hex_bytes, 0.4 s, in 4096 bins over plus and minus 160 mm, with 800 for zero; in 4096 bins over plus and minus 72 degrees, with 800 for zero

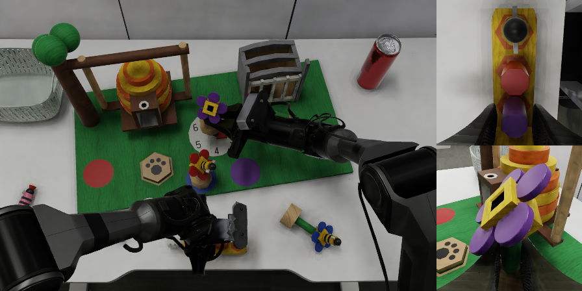R -13 766 409, -92 22 34, 34 -1 94, 15. L -28 846 174, 7 100 0, -1 0 -100, 27. Camera 889, 0 91 41, 100 0 0

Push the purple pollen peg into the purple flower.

800800800800800800FFF80F7FA7298087FE80BFFF
